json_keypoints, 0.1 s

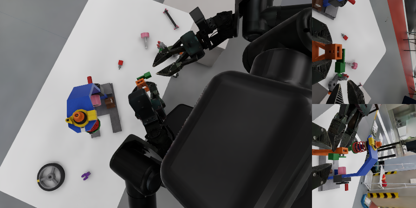R 246 -204 322, 61 70 -37, 68 -70 -20, 30. L 274 -136 292, 50 -62 -60, -69 -71 15, 30. Camera 161 16 958, 7 -16 -98, -93 -38 0
{"right": {"points": [172.9, -287.9, 366.8, 229.4, -186.6, 327.4, 263.5, -221.8, 317.5]}, "left": {"points": [213.8, -62.1, 364.2, 257.1, -154.1, 295.8, 291.5, -118.9, 288.3]}}

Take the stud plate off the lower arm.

{"right": {"points": [179.9, -279.8, 358.2, 236.7, -177.7, 320.9, 270.7, -213.3, 309.5]}, "left": {"points": [213.7, -62.1, 364.0, 267.3, -143.6, 293.4, 281.1, -129.5, 290.4]}}
